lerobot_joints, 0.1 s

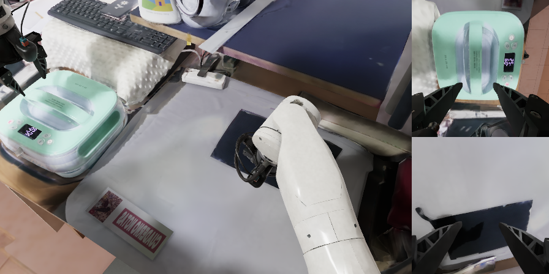R joints -33 -66 29 -78 -47 -39 78, 526 -75 69, 24 9 -97, 11 99 12, 74. L joints 154 5 -154 -85 -1 4 -89, 357 508 186, 0 0 -100, -100 -9 0, 63. Camera 118 -158 712, 50 33 -80, 55 -84 0
{"right_j1.pos": -33.3, "right_j2.pos": -66.2, "right_j3.pos": 29.4, "right_j4.pos": -77.5, "right_j5.pos": -46.8, "right_j6.pos": -38.9, "right_j7.pos": 77.9, "right_grip.pos": 90, "left_j1.pos": 153.9, "left_j2.pos": 5.0, "left_j3.pos": -154.3, "left_j4.pos": -84.8, "left_j5.pos": -1.5, "left_j6.pos": 4.5, "left_j7.pos": -88.8, "left_grip.pos": 77}

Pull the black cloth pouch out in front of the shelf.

{"right_j1.pos": -28.8, "right_j2.pos": -71.4, "right_j3.pos": 23.0, "right_j4.pos": -70.3, "right_j5.pos": -50.2, "right_j6.pos": -42.4, "right_j7.pos": 76.0, "right_grip.pos": 89, "left_j1.pos": 153.9, "left_j2.pos": 5.0, "left_j3.pos": -154.3, "left_j4.pos": -84.8, "left_j5.pos": -1.5, "left_j6.pos": 4.5, "left_j7.pos": -88.8, "left_grip.pos": 76}
